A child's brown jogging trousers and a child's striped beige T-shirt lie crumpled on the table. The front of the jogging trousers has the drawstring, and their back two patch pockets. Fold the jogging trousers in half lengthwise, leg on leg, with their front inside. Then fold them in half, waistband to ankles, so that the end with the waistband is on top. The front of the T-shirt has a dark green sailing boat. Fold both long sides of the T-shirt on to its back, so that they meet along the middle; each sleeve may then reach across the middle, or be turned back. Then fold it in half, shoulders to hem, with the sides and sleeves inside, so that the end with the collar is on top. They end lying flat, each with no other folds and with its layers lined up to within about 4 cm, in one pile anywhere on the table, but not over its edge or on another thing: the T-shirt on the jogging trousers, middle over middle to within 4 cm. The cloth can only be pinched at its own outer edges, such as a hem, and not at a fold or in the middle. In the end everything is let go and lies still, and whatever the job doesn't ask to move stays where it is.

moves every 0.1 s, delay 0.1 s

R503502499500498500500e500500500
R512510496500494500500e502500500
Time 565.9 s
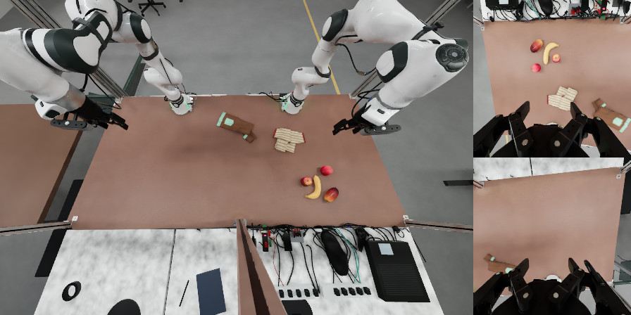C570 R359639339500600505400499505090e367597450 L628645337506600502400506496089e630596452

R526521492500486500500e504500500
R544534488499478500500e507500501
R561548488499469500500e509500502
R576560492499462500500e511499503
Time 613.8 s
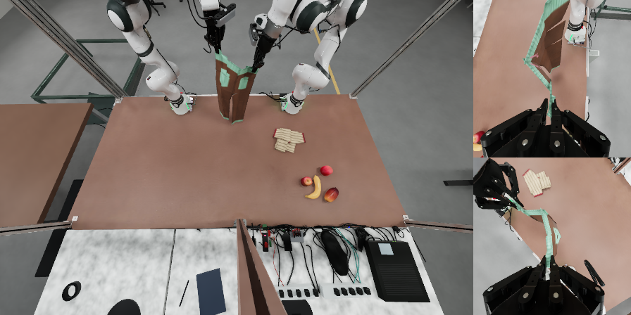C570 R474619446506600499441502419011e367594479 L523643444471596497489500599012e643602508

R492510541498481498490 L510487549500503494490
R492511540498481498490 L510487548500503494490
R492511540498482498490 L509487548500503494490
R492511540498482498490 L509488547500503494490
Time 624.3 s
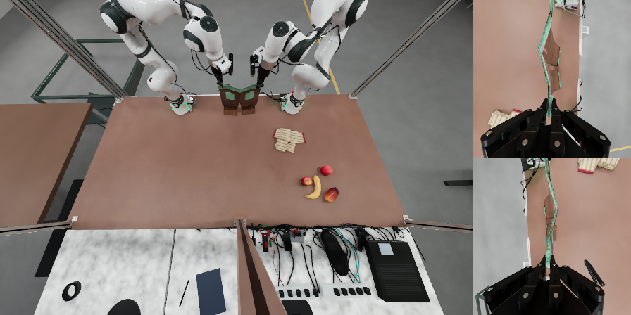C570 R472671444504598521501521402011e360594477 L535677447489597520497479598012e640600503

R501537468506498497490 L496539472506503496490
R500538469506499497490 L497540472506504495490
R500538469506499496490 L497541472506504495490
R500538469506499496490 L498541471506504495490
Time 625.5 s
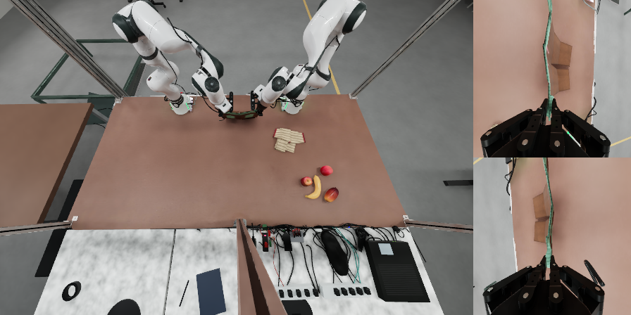C570 R472704415504594534501534406011e381596459 L537707418487594533496466594012e624594474

R505535466505499497490 L491540470506505496490
R505535465505499497490 L491540470506505496490
R505535465505499496490 L492541470506505495490
R505535464504499496490 L491542470506506495490
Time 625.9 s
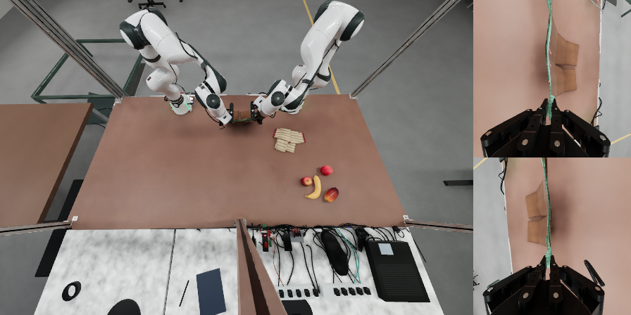C570 R472714406503592538501538408011e390599451 L537715409487592537496463593012e619595461

R505535464504499496490 L491542469506506496490
R505535464504499497490 L490543469506506496490
R505535464504499497490 L491544469506505496490
R504535464504499496490 L491545470506505496490
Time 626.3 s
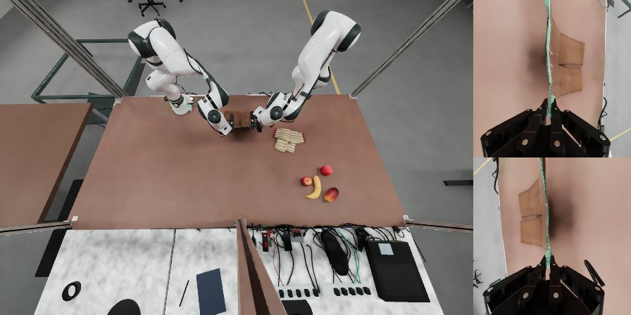C570 R473725396503591542501542409011e398605443 L537724399487590541497459591012e614599448

R504534465505499496490 L491546470505505496490
R503533465505499496490 L491546471505506496490
R503522475504499497490 L491537480504506496490
R503519477504498497490 L491535483504505496490
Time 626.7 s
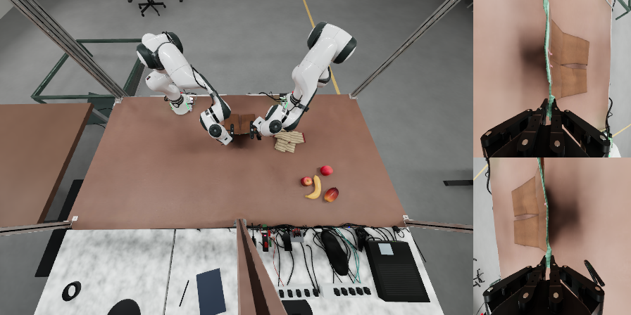C570 R473736386504589545501545411011e405613434 L537733390487589544497455589012e611605436

R503516480504498497490 L492533486504505496490
R503514481503499497490 L494531487504506496490
R502511484503499497490 L495528491504506495490
R501510486503499496490 L495527493504506495490
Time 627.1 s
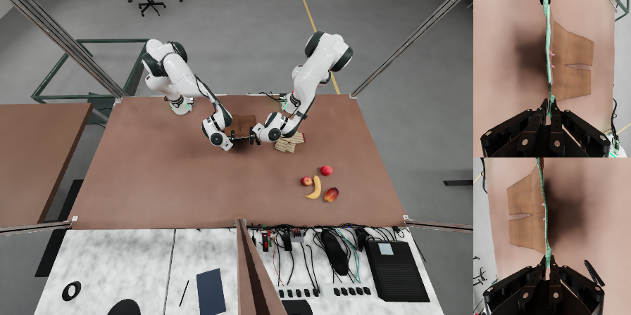C570 R474743380503588547501547412011e408619428 L536739383486588545497454589012e609610429

R501507488503499496490 L495525496504506495490
R501506489502499496490 L496524498504506495490
R501505490502499497490 L496523500504506495490
R501504492502499497490 L497523500504506495490
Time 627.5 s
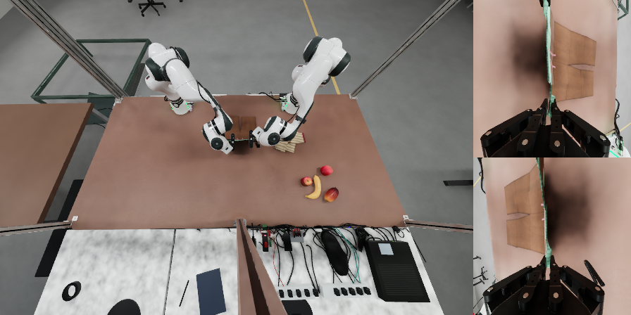C570 R474746377503588548502548412011e410623425 L536742380486588546497453588012e608613425

R501504492502499497490 L497522501504506495490
R500504492502499496490 L497523501504506495490
R500503492502499496490 L498521502504506495490
R499501494502499496490 L498520504504506495490
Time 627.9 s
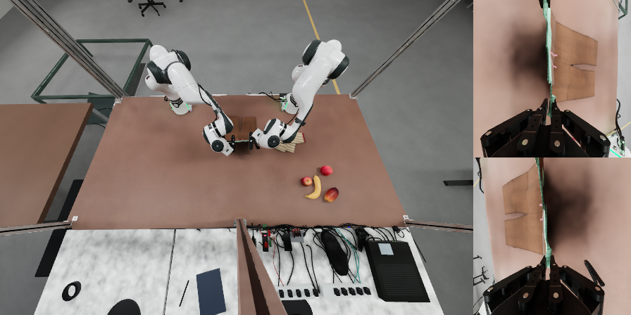C570 R474748375503587549502549413011e411625423 L536743378486587547498452588012e608615423

R500499496502499496490 L498518506503506495490
R500497498501499496490 L498517507503506495490
R500496499501499497490 L498516508503506495490
R500496499501499497490 L498516508503505495490
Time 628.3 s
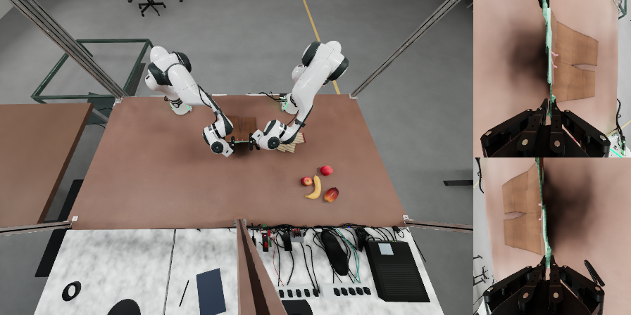C570 R474749374503587549502549413011e411626422 L536744377486587548498452588012e607616422

R500496499501499497490 L495515507503504495490
R500497499501500497490 L494513506502503496490
R499497499 L495509504501501497490
R498498500 L497504502
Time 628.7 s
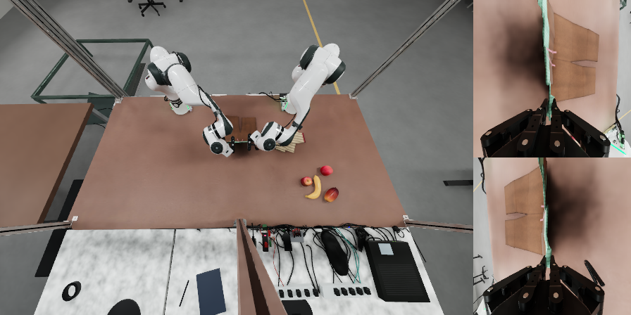C570 R474749374505587550503550413011e411626422 L536748379492586550501450587012e605619420

R499498501
R500499502 L502497499
R500499502 L503497500
R500499502 L503497501
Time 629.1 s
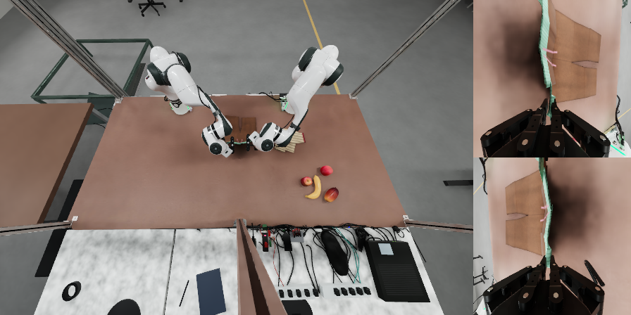C570 R474748374506586550504550414011e411626422 L535749379493586550500450586012e604620419

R500499502 L503497501
R500499502 L503497501
R500499502 L503497501
R500499502 L503497501
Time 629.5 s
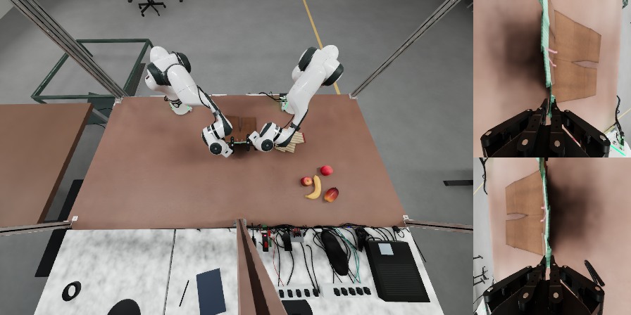C570 R474748374506586550504550414011e411626422 L535749379493586550500450586012e604620419

R500499502 L503497501
R499499502 L502498502
R499499502 L502499503
L502500503
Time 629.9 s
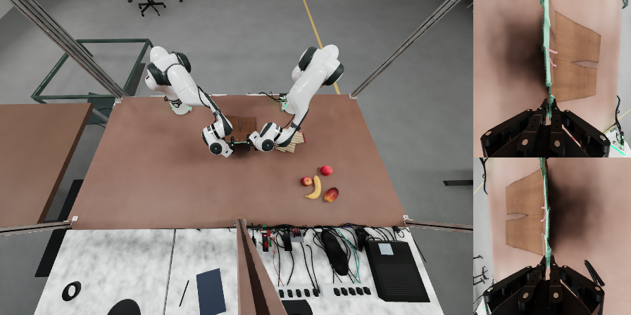C570 R474748374506586550504550414011e411626422 L535748378492586550499450587012e604620419

L502500503
L501501502
hold
hold
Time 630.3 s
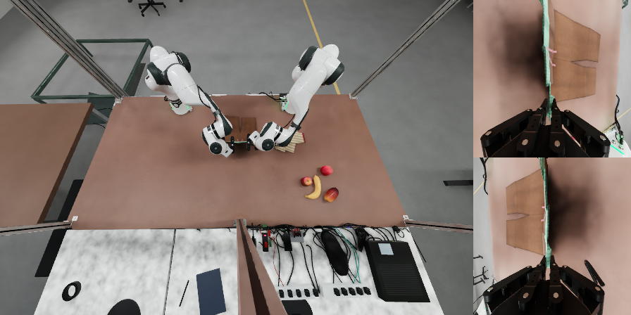C570 R474748374506586550504550414011e411626422 L536748379493586550499450586012e605619420

hold
hold
hold
R501501498
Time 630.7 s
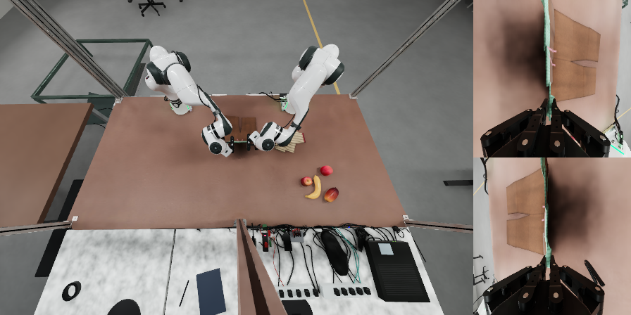C570 R474748375506586550504550414011e411625423 L536748379493586550499450586012e605619420

R501501498
R501499500 L498498501
R501496502 L498496503
R500490508498500500490 L499491508499500501490
R500485513 L499487513498500501490
R499477520497500500490 L499480519497499500490
R498470525496501501490 L499474525497499500490
R497463531495501501490 L499467531496498500490
